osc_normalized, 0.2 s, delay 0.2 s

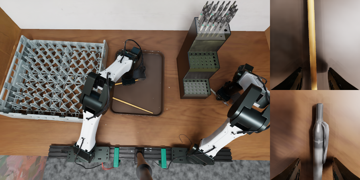R 312 -442 14, -1 2 -100, -66 75 2, 36. L 386 78 20, -4 8 -100, -97 -23 2, 29. Camera 24 19 906, 34 1 -94, 2 -100 -1

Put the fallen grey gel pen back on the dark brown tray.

[0.003, -0.011, -0.001, -0.004, -0.003, -0.013, 1.00, 0.000, 0.000, 0.000, 0.000, 0.000, -0.014, 1.00]
